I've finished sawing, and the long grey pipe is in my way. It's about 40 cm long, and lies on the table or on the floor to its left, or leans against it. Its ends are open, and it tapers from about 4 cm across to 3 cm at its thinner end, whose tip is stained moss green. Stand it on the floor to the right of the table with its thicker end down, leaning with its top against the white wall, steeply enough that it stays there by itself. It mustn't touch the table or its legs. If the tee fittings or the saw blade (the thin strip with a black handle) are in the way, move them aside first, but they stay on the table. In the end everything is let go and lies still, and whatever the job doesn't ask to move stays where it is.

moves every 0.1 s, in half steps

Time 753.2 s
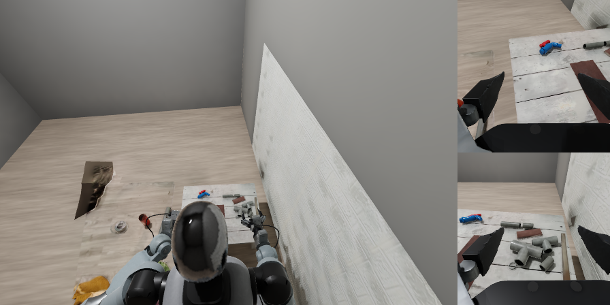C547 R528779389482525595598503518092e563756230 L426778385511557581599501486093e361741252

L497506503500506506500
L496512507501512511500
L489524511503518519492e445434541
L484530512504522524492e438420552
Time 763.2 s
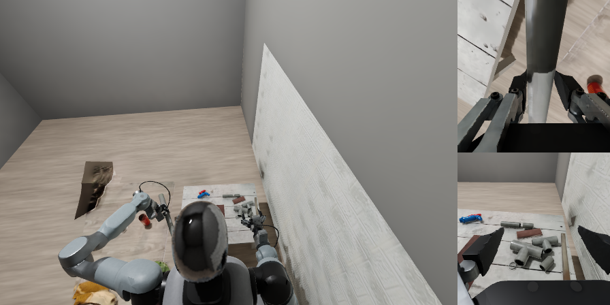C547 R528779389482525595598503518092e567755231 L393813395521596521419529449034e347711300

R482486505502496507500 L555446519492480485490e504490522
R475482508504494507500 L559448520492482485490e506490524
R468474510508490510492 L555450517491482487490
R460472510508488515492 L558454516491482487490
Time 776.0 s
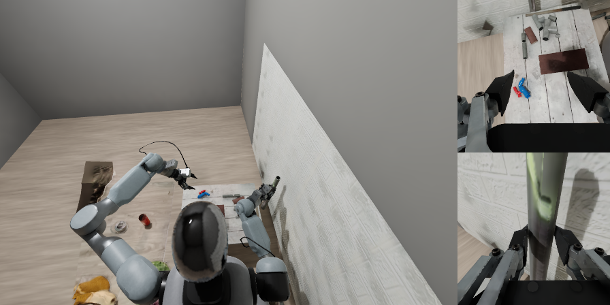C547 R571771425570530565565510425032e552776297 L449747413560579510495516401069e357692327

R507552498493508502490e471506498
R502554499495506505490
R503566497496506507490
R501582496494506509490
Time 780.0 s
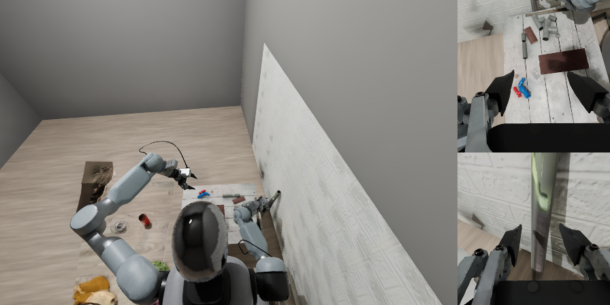C547 R568809419571544555556513418049e551776294 L449747413560579510495516401069e357691327

R471486478
R476488481
R485492488
R487494488
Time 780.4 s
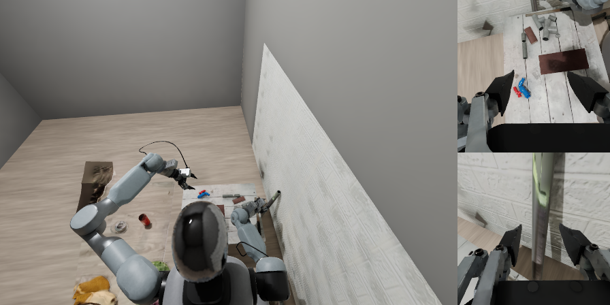C547 R565806416571544555556513418049e550777292 L449747413560579510495516401069e357691327

R489494489
R487494488
R487494488
R487494488
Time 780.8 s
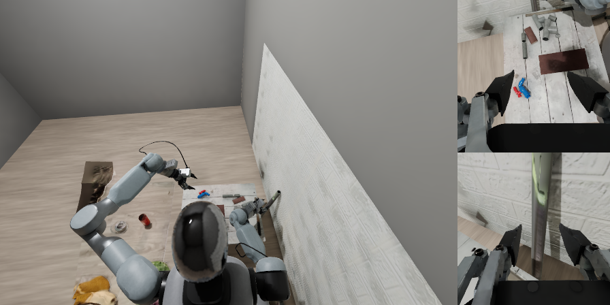C547 R562805414571544555556513418049e549777291 L449747413560579510495516401069e357691327

R488496491
R493498494e486504490
R495500495e488504491
R499502496
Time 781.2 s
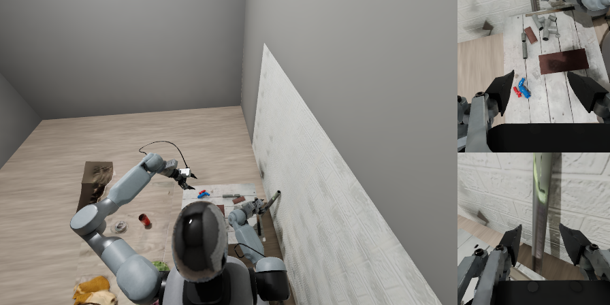C547 R561805414571544555556513418049e548778290 L449747413560579510495516401069e357691327

hold
hold
hold
hold
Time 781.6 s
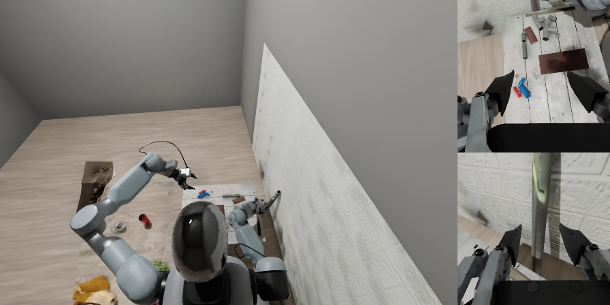C547 R561805413571544555556513418049e548778290 L449747413560579510495516401069e357691327

hold
hold
hold
hold
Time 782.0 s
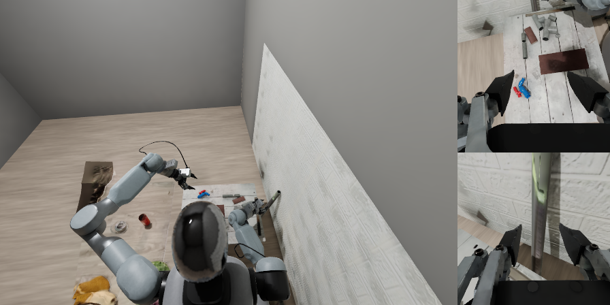C547 R561805413571544555556513418049e548778290 L449747413560579510495516401069e357691327

hold
hold
hold
hold
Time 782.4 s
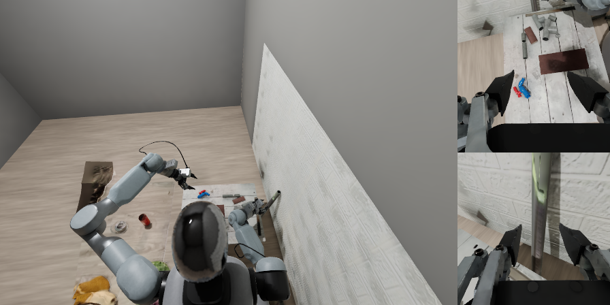C547 R561805413571544555556513418049e548778290 L449747413560579510495516401069e357691327

done
